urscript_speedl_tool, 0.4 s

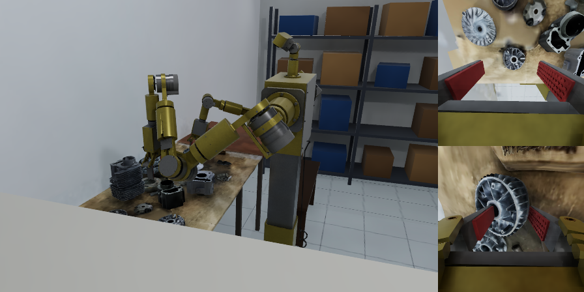R -153 735 1935, -25 97 6, 94 25 -22, 57. L -236 530 1136, 0 100 1, 37 -1 93, 83. Camera 773, 0 34 94, 100 0 0

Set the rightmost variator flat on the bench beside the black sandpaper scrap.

speedl(in_tool([-0.001, 0.005, -0.013, 0.11, 0.00, -0.01]), a=5) # right
rq_move(138) # right
speedl(in_tool([0.000, 0.000, 0.000, 0.00, 0.00, 0.00]), a=5) # left
rq_move(0) # left
